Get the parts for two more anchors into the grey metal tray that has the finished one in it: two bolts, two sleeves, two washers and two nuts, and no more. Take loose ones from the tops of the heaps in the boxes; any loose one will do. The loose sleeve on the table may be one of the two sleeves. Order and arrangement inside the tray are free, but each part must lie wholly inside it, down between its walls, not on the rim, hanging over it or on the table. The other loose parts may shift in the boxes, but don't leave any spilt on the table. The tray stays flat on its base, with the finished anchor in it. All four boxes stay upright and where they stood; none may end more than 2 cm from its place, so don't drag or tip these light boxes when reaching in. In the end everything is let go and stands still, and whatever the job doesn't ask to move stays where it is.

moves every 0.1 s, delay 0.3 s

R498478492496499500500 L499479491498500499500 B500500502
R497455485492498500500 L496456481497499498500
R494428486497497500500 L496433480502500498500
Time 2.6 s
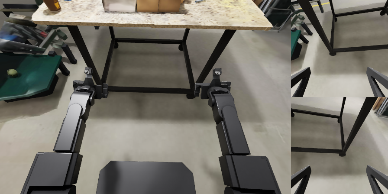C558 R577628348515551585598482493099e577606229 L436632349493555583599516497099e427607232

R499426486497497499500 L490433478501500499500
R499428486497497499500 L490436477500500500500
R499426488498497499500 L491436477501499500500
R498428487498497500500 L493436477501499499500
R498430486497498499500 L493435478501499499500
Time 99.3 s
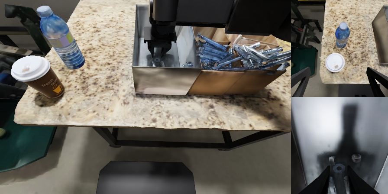C558 R512584348500600506600500504031e572512312 L431520302500576565600500500099e369497240

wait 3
R499476500
R500452500
R499433504504492500500
R499432502504484501500
R504442497502481501500
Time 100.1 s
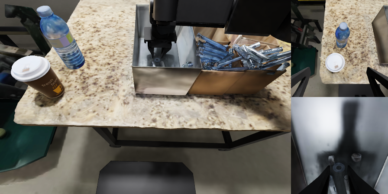C558 R512578348500600505600500503031e572507311 L431520302500576565600500500099e369497240

R513448497502482500500
R521458495502483500495
R523466492503482500495
R527480488502482500500e532476480
R529487486502482500500e533479479
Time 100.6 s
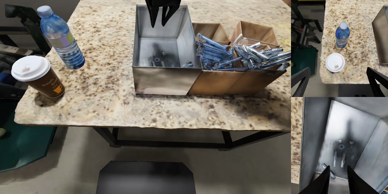C558 R511549347495600508593502536028e578488305 L431520302500576565600500500099e369497240

R534491483502482499500
R536497482501482500500
R537501480501482500500
R536500481502483501500e536493475
R536499480501482501500e534491473
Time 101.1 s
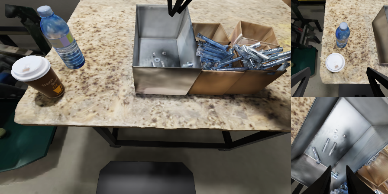C558 R523543341490599509574502567026e593480296 L431520302500576565600500500099e369497240

R536497481501484499500
R524499487500491500500
R519501488500492500500
R518501487500489500500e513494485
R521501488500491500500e514492483
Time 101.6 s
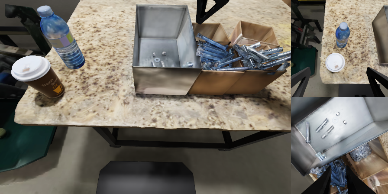C558 R537542335486599508553501585026e608479288 L431520302500576565600500500099e369497240

R520499492501495499500
R511502493500497500500
R508507493500497500500
R506508494
R507509493e503497495
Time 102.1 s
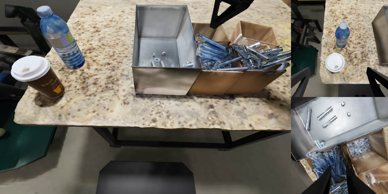C558 R544543331484599507539500592026e613479283 L431520302500576565600500500099e369497240

R507511493499499500500e502497496
R508509493499498499500
R506502495
R505501496
R504501496
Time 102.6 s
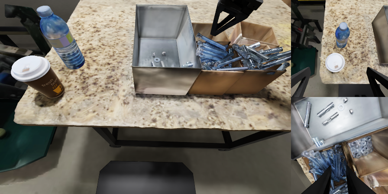C558 R545547330484598506536500593026e614479282 L431520302500576565600500500099e369497240

R504501496
R504501496
R504501496
R503499497
R501498498
hold
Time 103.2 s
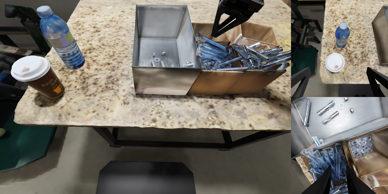C558 R546548330484598506536500593026e614479282 L431520302500576565600500500099e369497240

hold
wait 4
R500505500500500501495
R500510500501501503495
R501513500501502502494
R501514497
